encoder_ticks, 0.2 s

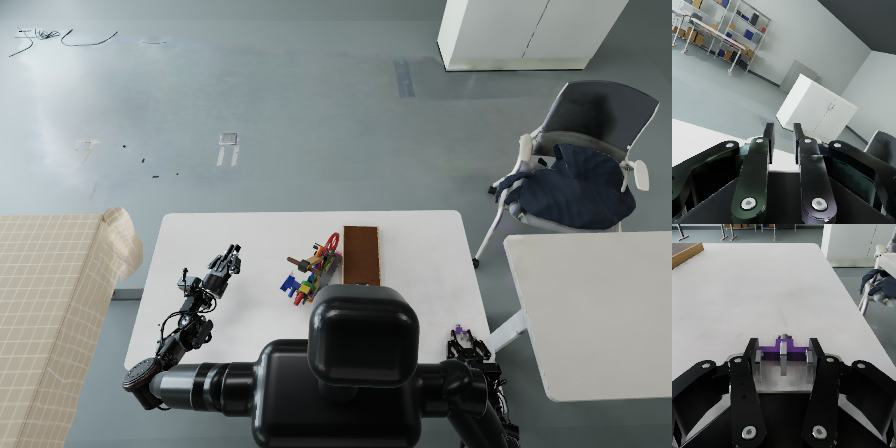R joints -30 -20 82 62 -136 -40 23, 249 -421 16, 95 4 -30, 5 -100 0, 50. L joints -9 39 -50 -69 85 24 -29, 469 335 170, 95 -31 0, -27 -82 50, 21. Camera -134 13 1267, 54 -1 -84, 1 -100 2
1702,1821,2979,2756,500,1596,2313,50,1951,2495,1476,1260,3018,2325,1713,21

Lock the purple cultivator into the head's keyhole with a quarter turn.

1700,1820,2979,2761,499,1598,2310,7,1951,2495,1476,1260,3018,2325,1713,21
